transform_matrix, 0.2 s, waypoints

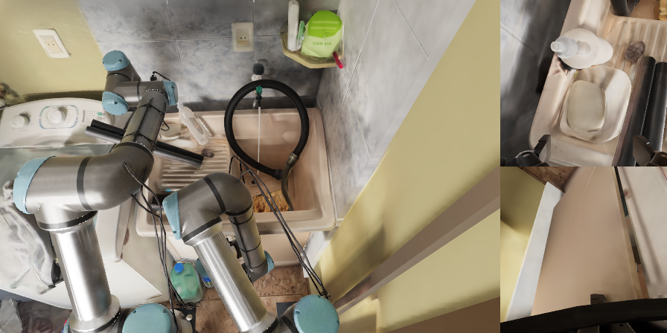R 370 -89 -166, 52 -63 -58, 77 64 0, 0. L 759 299 180, 14 -13 -98, -96 -27 -10, 88. Camera -111 -31 1067, 57 -3 -82, -5 -100 0
right matrix: -0.371 0.766 0.524 0.370 0.440 0.642 -0.628 -0.089 -0.818 -0.002 -0.575 -0.166; gripper: 0.000
left matrix: 0.246 -0.959 0.143 0.759 -0.955 -0.265 -0.133 0.299 0.165 -0.104 -0.981 0.180; gripper: 0.088

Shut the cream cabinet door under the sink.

right matrix: -0.277 0.863 0.422 0.317 0.465 0.505 -0.728 -0.134 -0.841 -0.005 -0.541 -0.173
left matrix: 0.218 -0.964 0.155 0.768 -0.946 -0.247 -0.209 0.295 0.240 -0.101 -0.966 0.119
